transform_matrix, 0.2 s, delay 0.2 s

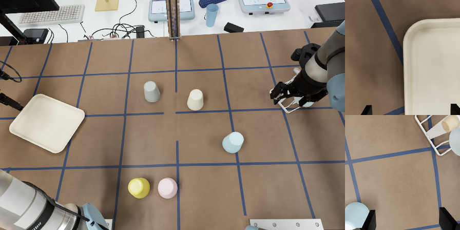R 480 -391 206, 0 0 -100, -14 -99 0, 78. L 588 733 68, 1 0 -100, -40 -91 0, 87. Camera 181 -22 795, 42 4 -91, -2 -100 -5
right matrix: 0.990 -0.138 -0.004 0.480 -0.138 -0.990 0.000 -0.391 -0.004 0.000 -1.000 0.206; gripper: 0.078
left matrix: 0.915 -0.404 0.005 0.588 -0.404 -0.915 0.003 0.733 0.003 -0.005 -1.000 0.068; gripper: 0.087

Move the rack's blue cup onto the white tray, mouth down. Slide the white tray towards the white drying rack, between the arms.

right matrix: 0.998 -0.069 -0.004 0.490 -0.069 -0.998 0.000 -0.410 -0.004 0.000 -1.000 0.220
left matrix: 0.915 -0.404 0.005 0.588 -0.404 -0.915 0.004 0.733 0.003 -0.006 -1.000 0.067; gripper: 0.088
